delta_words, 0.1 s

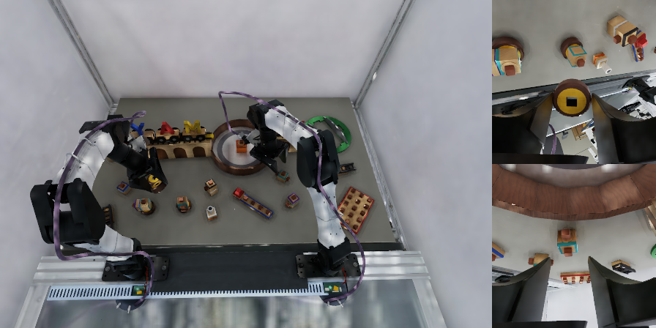R 133 831 538, 15 99 -7, 59 -3 81, 53. L -276 753 411, 43 90 4, 86 -42 29, 52. Camera 902, 1 84 54, 100 -2 0

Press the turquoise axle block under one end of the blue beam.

R right 6 down 7 near 8 tipnear 5 ccw 5 tipright 5 close 1 L right 0 close 41
